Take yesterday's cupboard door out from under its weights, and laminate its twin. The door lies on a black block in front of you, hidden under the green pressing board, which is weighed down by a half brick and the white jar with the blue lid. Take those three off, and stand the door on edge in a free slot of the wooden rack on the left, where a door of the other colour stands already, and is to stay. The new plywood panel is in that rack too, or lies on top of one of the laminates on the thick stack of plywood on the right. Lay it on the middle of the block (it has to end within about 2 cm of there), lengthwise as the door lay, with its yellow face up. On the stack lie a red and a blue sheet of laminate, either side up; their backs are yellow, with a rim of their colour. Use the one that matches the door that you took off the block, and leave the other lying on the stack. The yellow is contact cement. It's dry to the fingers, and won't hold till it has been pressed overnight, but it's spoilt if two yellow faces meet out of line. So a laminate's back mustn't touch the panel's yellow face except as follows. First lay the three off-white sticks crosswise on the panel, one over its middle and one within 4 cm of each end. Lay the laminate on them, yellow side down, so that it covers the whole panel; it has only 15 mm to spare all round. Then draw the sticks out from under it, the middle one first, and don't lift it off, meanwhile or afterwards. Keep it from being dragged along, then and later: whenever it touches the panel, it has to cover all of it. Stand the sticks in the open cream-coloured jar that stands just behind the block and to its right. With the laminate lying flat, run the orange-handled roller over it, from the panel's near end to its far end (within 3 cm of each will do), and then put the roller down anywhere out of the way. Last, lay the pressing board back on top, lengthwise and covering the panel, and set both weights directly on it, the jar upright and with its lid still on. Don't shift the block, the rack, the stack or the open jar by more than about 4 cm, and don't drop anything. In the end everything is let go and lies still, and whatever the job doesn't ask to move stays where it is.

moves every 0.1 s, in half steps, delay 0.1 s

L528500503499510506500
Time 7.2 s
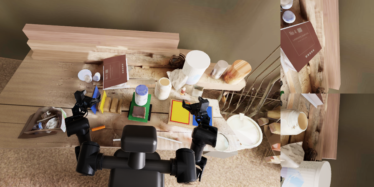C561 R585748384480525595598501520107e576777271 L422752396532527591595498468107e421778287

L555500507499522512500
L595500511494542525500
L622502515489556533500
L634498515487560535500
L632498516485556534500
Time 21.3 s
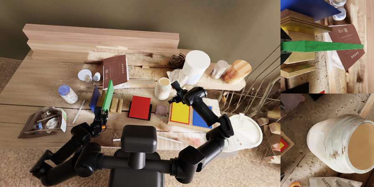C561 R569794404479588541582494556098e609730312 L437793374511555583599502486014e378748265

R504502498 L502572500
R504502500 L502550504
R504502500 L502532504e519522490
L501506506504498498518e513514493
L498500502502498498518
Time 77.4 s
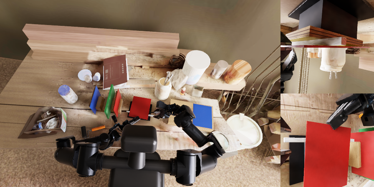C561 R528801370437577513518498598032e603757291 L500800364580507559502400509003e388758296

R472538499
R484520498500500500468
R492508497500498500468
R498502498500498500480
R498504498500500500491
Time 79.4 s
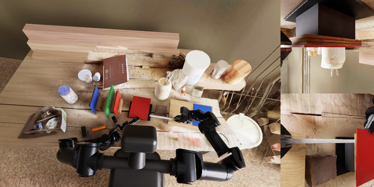C561 R571805362437576512518499598010e619742273 L500804364580501560501400501015e391761296

L502500496500500500505
hold
hold
hold
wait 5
R498470502 L478500484
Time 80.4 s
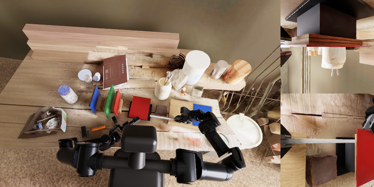C561 R571805362437576512518499598010e619740274 L500804363580501560501400501019e389759295

R498440504502500500491 L457500470
R494398521511496493491 L422506459501512512500
R489376531517494488491 L399506455500524522500
R483366552524492478491 L383506471508538537500
R480370564529490469491 L384502483512550547500
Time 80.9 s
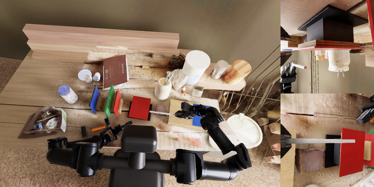C561 R570782368443580517515490598010e621734278 L481805352589513545515401498019e378745294

R469370577533488465491 L382500501519552550534
R466372586533490463491 L384498509523554550534
R459374592532490461491 L388496511525552548524
R457376596530490457491 L391494514526550546508
R453382601526490451491 L395496512530550545500
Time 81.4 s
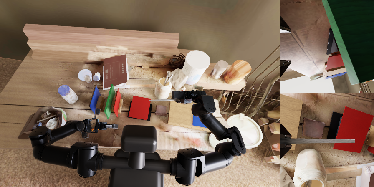C561 R564754388474590534497464593010e615728300 L452808348587550504548419465052e369725297

R456386605523492448491 L399496512532550545500
R456392609516492440491 L404496505534550545500
R458396610512494435491 L406494503536548543500
R458404612501492430491e390374607 L409496499536544545500
R462412610493490426491e370364591 L413500496539544547500
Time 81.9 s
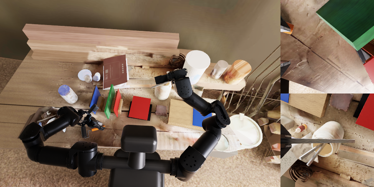C561 R556732414521589541470466589010e595712328 L425810348556583492548460422053e366715294

R477424595487490425491 L425502493538540545500
R479444580483488429491 L433504488536536545500
R485478550487490447491 L455506486525528534500
R490502525495492464491e443470509 L477506486516518523500
R495552511498494482491e482498504 L489506493507508511500
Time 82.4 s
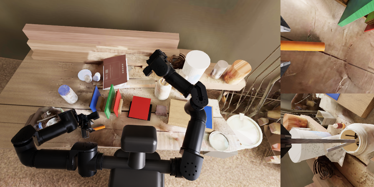C561 R553723431558573536452496587010e570695341 L411811348525597506530498405053e365708288

R500582504501498492491 L497502494
R500612498
R502626498
R500616496
R500602496e490536503
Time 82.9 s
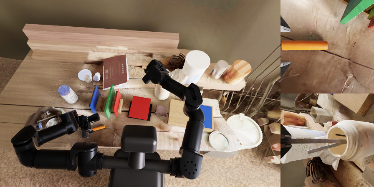C561 R553748432561570536450498587010e568702342 L410811347522597506528500404053e364707288

R496572498e488520503
R498544498
R498520500500500500523
R498508500500500500523
R496500500502500500519
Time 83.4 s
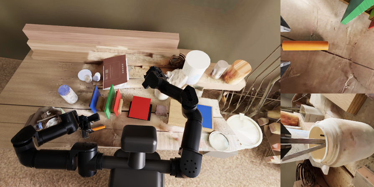C561 R553758431562570536450499587028e567707342 L410811347522597506528500404053e364707288

R496500500502500500505
R496500500
hold
hold
hold
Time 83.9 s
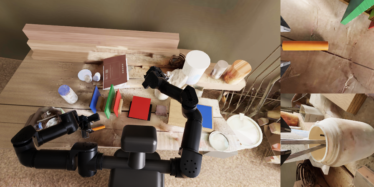C561 R553758431562570536451499587032e567707342 L410811347522597506528500404053e365708288

hold
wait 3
L506530503
L515560507502500502500
L516566498
L514556495
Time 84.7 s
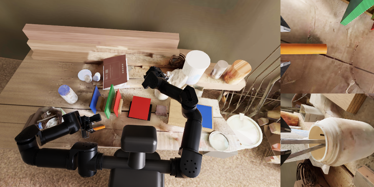C561 R552758431562570536450499587032e567707342 L412819349521597508528502404053e365712291

L506532495498500500460
L503512494498500498460
L500502496500500500460
L500502496500500500476
L500502496500500500478
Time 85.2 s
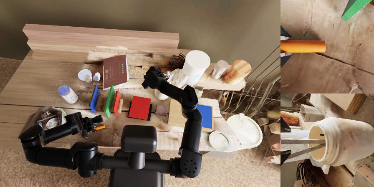C561 R552758431562570536450499587032e567707342 L413823349521597508528501404022e366716293

L500502496500500500478
L500502496498500500478
L500502496
hold
hold
hold
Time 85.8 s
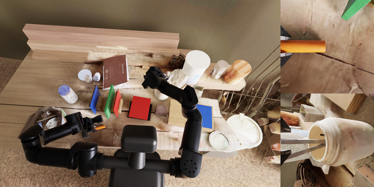C561 R552758431562570536450499587032e568707342 L413823349521597507528501404022e366716293

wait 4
R483482490 L504476498
R466462481 L508450499500502500490
R460458464500498516500 L546426518508500499490
R465464447499500534500 L579416531514496499490
R487490409495500557500e619482461 L614418537516496495490
R498512378495498573500e654502433 L623424545516492495490
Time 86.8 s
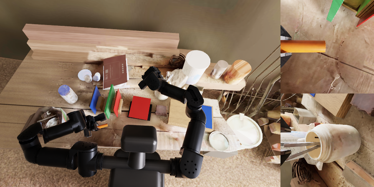C561 R543753418543583535451489587032e579706337 L425809349520597510532503405022e368717297

R520540374489506575540 L631430550517490492490
R529566381479512574540 L632432556517488492490
R537600400472522569540 L624442557515484491490
R540616418470530565540 L618448559515482489490
R541632440469538559533 L612456554511478489490
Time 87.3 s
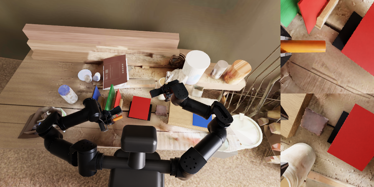C561 R547771391485597518476478595087e607717319 L455796360522594524545512411022e382733317

R540638458469544553520 L610460554509474489490
R528644475470544545507 L617462565511466487490
R517644488474542539500 L621464571511460487490e573494567
R500612496482528526500 L617470573511452485490e576502555
R490580499489516515500e477554492 L614474580510444483490
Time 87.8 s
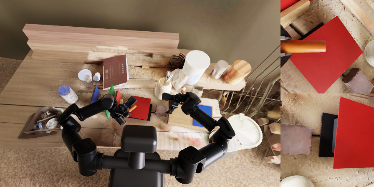C561 R552804386454588509515497599107e611733307 L485788375522589540573512433022e402742331

R486534501497506508500e485534495 L600488577506436481490
R494512497 L586496576506430479490
L553510553504442484490e559528504
L531516533503456486490e534518499
L508530519501476494490
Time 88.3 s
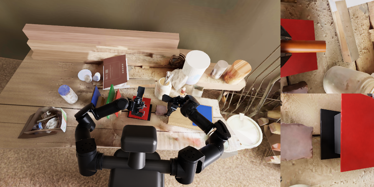C561 R550809386451587509518500598107e609738306 L503788391510584554598502479022e419748336

L504542504500492498490
L498528500
L500508500
L500496504
L498494504
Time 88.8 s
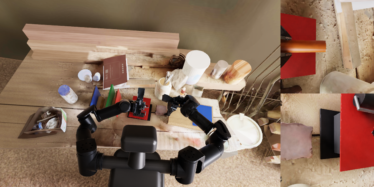C561 R550808386451587510518499598107e609738306 L503794392508584554598502482022e420750335

L498494504
L498494504
L498494504
L498494504
L500496504
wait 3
L500510500
L500522500
L504522522
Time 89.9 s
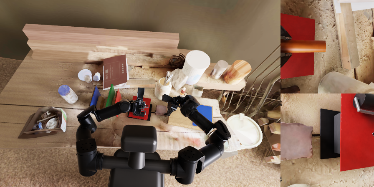C561 R550808386451587510518499598107e609738306 L504794393509583555599501483022e422750336

L508518545
L510510563
L511508569
L511510571
L511510569
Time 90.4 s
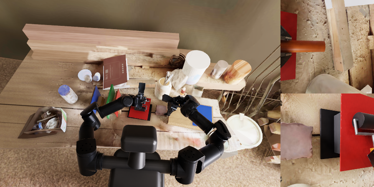C561 R550808386451587510518499598107e609738306 L506797408509584554599500483022e429746340

L509510570
L509508571
L508508562
L505506554
L503486528
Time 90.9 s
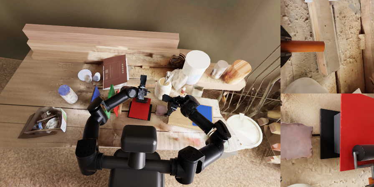C561 R550808386451587510518499598107e609738306 L509799425509584554599500483022e439738345

L499464508
L500468502
L498484504
hold
hold
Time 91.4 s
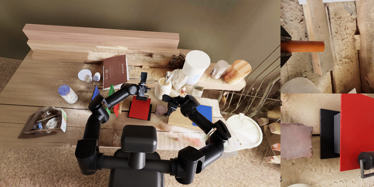C561 R550808386451587510518499598107e609738306 L509794425508584554599501483022e439736346

hold
L488484475496498498490
L473470450492496499490
L452458420490494497490
L438452399489494495490
L426452395489494493490
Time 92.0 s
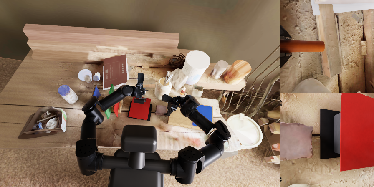C561 R550808386451587510518499598107e609738306 L500786410507587548599499488022e426739342

L420454393489494495490
L410460400492496497490
L406464402494498497490e379476449
L395472407494496499490e372456442
L389474412496498500490
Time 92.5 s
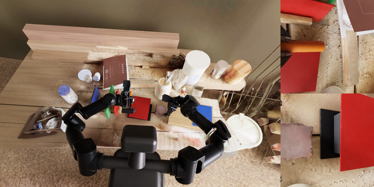C561 R550808386451587510518499598107e609738306 L477775385508591541600495492022e398739329

L384484417496500500490
L380492421496500500490
L373504428496500502490e395404389
L369512434496502504490e410384378
L362526443499502506490
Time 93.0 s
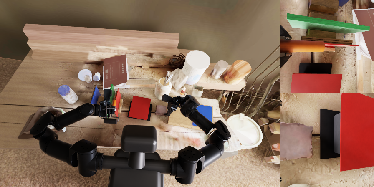C561 R550808386451587510518499598107e609738306 L447773365510592538599493490022e372720305

L363536449501504508490
L365556453499504508490
L369570458499504508490
L378590465497504508490
L389604474499502506490
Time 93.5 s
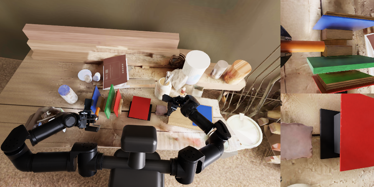C561 R550808386451587510518499598107e609738306 L415787357508591541599499484022e364699283

L414622480498502504490
L432634480
L464628483496500500490
L481616486
L495578490
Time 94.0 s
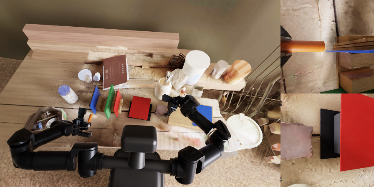C561 R550808386451587510518499598107e609738306 L401816356507591542598501482022e364703284

L497548490
L498522496500500500522
L499510494498500500522
L500504498498500500520
L498502498500500500506
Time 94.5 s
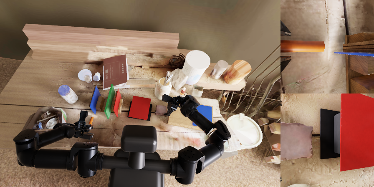C561 R550808386451587510518499598107e609738306 L401822354507591540598501482042e364708287

hold
hold
L500504496
L500504496
L500502496
L500502496
L500502496
L500502498
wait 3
L497480488
L496456478
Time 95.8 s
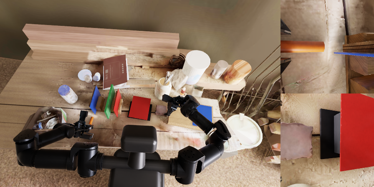C561 R550808386451587510518499598107e609738306 L401821354507591541598501482043e364707286

L508450483513492505500
L522454494529486507500
L557460491543478512500
L578458493552470519500
L617464501559482508495
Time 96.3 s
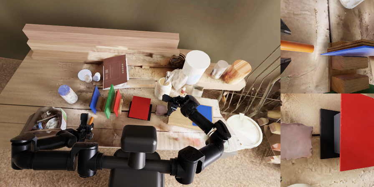C561 R550808386451587510518499598107e609738306 L405808355490576564599515498043e364705283

L628468516562496502495
L617482531555516489500
L605492546548536475500
L558502543526532479500
L529512531505524485500
